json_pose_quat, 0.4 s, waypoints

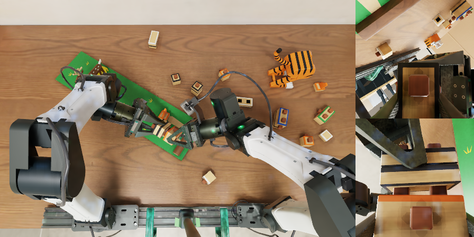R 230 38 140, -8 90 -42, 51 -33 -80, 64. L 258 85 145, -22 -87 -44, 65 -47 60, 31. Camera 65 33 784, 33 -1 -95, -1 -100 0
{"right": {"position": [0.230, 0.038, 0.140], "rotation": [0.528, -0.807, -0.241, -0.109], "gripper": 0.064}, "left": {"position": [0.258, 0.085, 0.145], "rotation": [0.452, 0.812, 0.246, -0.275], "gripper": 0.031}}

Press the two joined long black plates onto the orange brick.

{"right": {"position": [0.250, 0.049, 0.153], "rotation": [0.526, -0.791, -0.265, -0.167], "gripper": 0.023}, "left": {"position": [0.245, 0.074, 0.146], "rotation": [0.453, 0.803, 0.240, -0.303], "gripper": 0.000}}
